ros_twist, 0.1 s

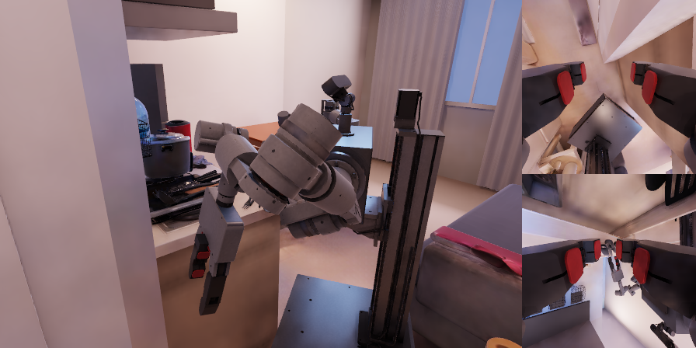R 453 -316 193, -2 91 -41, -100 -2 0, 44. L 393 439 151, 28 2 -96, 63 -76 17, 106. Base. Head -13 40. Camera 9 1059 753, 30 -89 -34, -95 -32 0

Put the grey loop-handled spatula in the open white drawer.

right_twist: {linear: {x: 0.002, y: 0.026, z: -0.030}, angular: {x: 0.00, y: 0.00, z: 0.00}}
right_gripper: {position: 0.060}
left_twist: {linear: {x: 0.000, y: 0.000, z: 0.000}, angular: {x: 0.00, y: 0.00, z: 0.00}}
left_gripper: {position: 0.106}
cmd_vel: {linear: {x: 0.000, y: 0.000}, angular: {z: 0.00}}
head: {pan: 0.00, tilt: 0.00}
